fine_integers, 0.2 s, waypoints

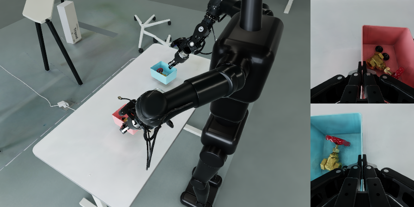R 432 -268 83, 56 -10 -82, -28 -96 -7, 3. L 402 276 102, 67 -17 -72, -17 -98 8, 3. Camera -94 826 956, 36 -61 -70, -87 -49 -2
43176,-26767,8309,29532,-4554,9252,302,40244,27625,10188,27859,-1861,11053,310

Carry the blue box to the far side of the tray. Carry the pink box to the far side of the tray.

47461,-24102,8578,29785,-3707,9503,0,46291,24533,11722,27672,-1973,11302,0
